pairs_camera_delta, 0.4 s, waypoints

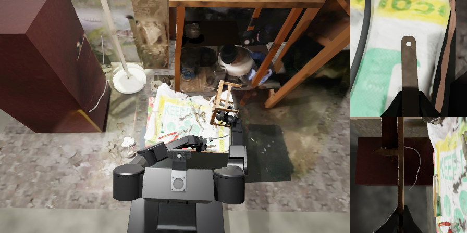R 271 -33 1294, -84 -46 28, 0 52 86, 3. L 219 216 1315, 61 32 72, 15 85 -50, 17. Camera 1262, 0 -51 -86

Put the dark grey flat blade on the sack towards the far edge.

R: position x=+0 y=+0 z=+0 rotation rx=-0.1 ry=+0.0 rz=+0.0 grip=-3 | L: position x=-1 y=-11 z=-20 rotation rx=+0.1 ry=-0.1 rz=+0.2 grip=-17
